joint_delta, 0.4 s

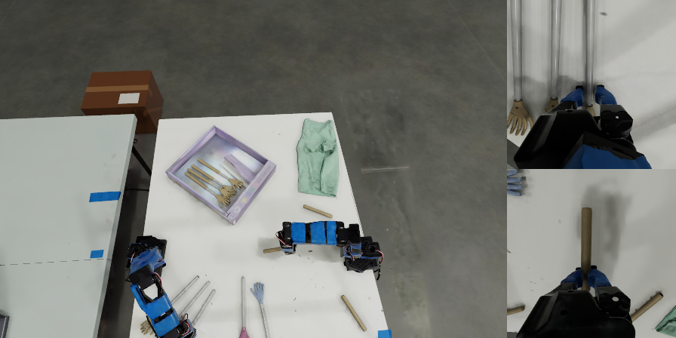R joints 7 19 -12 93 -76, 19 -106 68, -1 -16 -99, 99 12 -3, 12. L joints 58 33 -11 68 31, -216 190 17, 0 -1 -100, -51 -86 1, 22. Camera -162 14 911, 47 -1 -88, 0 -100 1

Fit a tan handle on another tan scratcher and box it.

R500500500500500488 L492517510469500498
